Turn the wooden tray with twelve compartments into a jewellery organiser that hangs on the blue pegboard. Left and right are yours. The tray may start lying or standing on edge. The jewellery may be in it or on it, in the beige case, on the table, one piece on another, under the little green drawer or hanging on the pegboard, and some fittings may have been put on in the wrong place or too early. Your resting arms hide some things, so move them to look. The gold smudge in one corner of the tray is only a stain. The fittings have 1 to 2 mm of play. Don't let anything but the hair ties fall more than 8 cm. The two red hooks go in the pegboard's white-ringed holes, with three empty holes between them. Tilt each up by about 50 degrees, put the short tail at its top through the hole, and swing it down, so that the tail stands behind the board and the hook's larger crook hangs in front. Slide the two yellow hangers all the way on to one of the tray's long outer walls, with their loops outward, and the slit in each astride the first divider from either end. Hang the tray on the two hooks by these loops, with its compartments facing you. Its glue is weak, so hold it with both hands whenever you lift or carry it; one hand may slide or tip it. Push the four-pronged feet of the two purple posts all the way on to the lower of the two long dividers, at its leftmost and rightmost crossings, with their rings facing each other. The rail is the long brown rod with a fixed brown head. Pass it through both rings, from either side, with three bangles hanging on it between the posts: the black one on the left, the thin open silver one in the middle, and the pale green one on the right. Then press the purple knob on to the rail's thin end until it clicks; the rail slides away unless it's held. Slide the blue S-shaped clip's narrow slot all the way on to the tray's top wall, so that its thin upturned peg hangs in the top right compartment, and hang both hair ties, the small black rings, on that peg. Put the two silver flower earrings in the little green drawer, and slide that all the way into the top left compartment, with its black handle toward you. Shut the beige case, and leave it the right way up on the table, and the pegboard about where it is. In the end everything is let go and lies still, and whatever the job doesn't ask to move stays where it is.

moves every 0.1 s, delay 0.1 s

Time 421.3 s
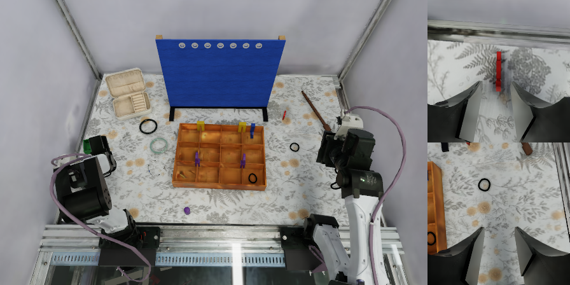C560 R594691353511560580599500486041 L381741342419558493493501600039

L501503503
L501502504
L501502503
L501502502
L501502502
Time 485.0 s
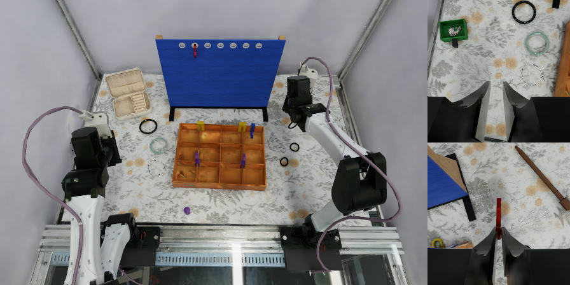C560 R575695403523555580596502472006 L423690353486558580599502516018

R461456463508490494495
R457468474508490494495
R459478483507491494495
R463482490507493494495
R465478494508494496495
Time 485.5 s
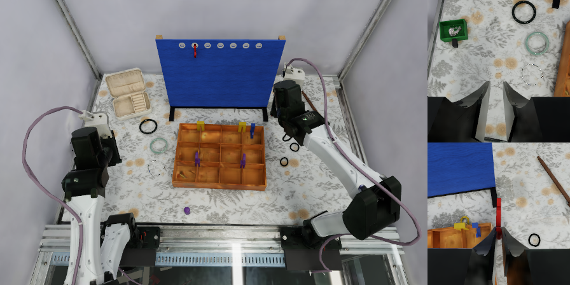C560 R557684393510548587599499489006 L423690353486558580599502516018

R464471497510494497495
R463466501511495499495
R460456505511495499495
R456450508511495500495
R459445519509496500495
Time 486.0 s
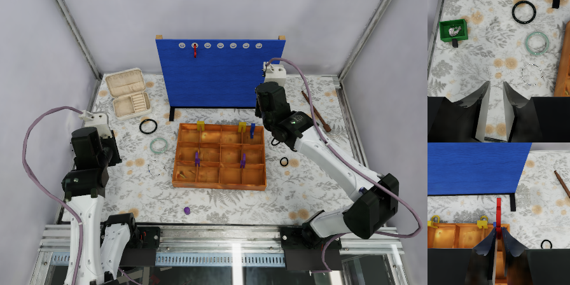C560 R540672392500539592600499500006 L423690353486558580599502516018

R464446525507498499495
R478463534503500498495
R489483534501501496495
R496498530499501495495
R500502526498500496495
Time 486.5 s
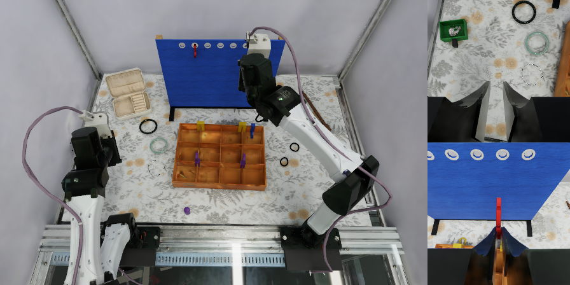C560 R529657404498532595600499503006 L423690353486558580599502516018

R500499519
R499497516
R498497513
R498498514
R499500514
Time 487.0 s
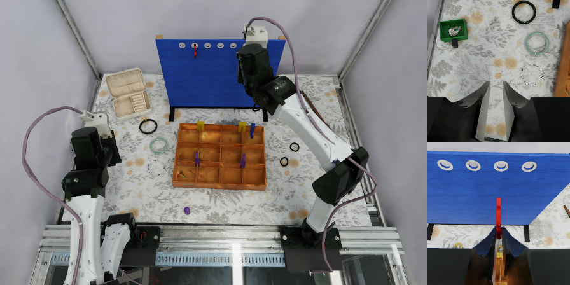C560 R529657410498534594600498502006 L423690353486558580599502516018

R499500513
R499499512
R498498512
R499498511
R499499508
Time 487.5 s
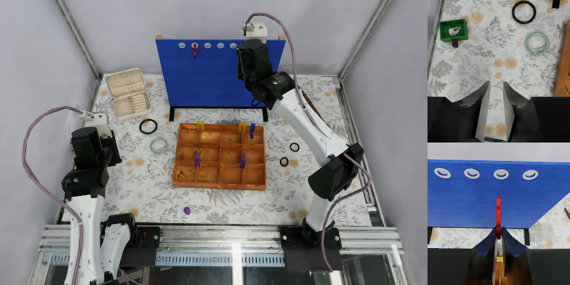C560 R529657414498534594600498503006 L423690353486558580599502516018

R499499505
R499499503
R499499503
R499498503
R499498503
R499498503
R499498503
R499498503
R499498503
R499498503
R499498503
R499498503
R499498503
R499498503
R499498503
R499498503
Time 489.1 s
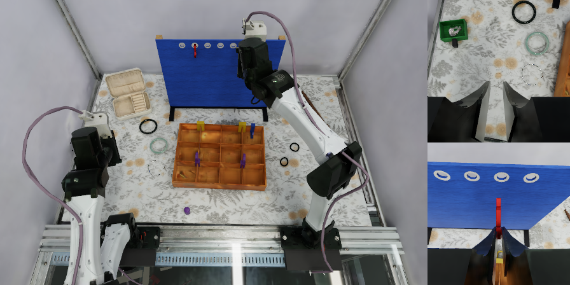C560 R529657415498534594600497503006 L423690353486558580599502516018

R499498502
R499498501
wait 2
R501499503
R502499506502501501495
R502499509
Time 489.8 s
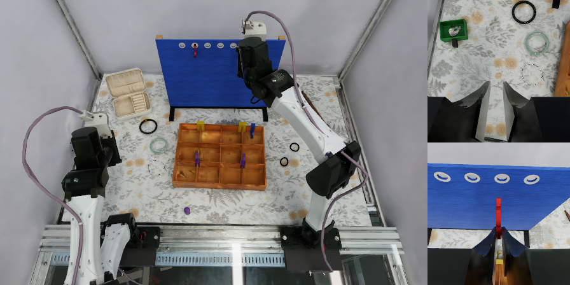C560 R530657416498534594600497503006 L423690353486558580599502516018

R502499510502501501495
R500498508
R499497505503501502495
R498495502503500502495
R498494502503500502495
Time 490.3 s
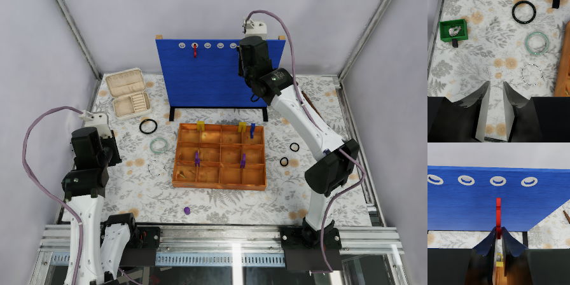C560 R530658418499534594600497502006 L423690353486558580599502516018

R499495501
R499496501
R499496500
R499496501
R499496501
R499496501
R499496501
R499496501
R499496500
R499497500
